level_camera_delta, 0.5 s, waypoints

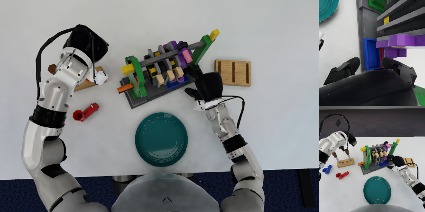R 97 640 215, -60 72 35, -26 -59 77, 44, tips -14 54 126, -15 107 124, -48 41 56. L -195 517 240, -45 88 14, 61 19 77, 45, tips 11 50 125, 12 104 133, 47 35 55. Camera 692, 1 98 20, 100 -1 0

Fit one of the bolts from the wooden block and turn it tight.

R484499492500498498507i500500500 L500500500500500500505t500500500i500500500
